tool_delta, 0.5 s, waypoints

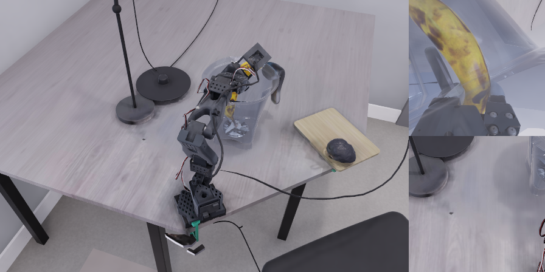R 92 554 733, 35 50 80, -68 -45 58, 24. Camera 742, 0 73 68, 100 0 0

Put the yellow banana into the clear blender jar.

R503490504502502499490
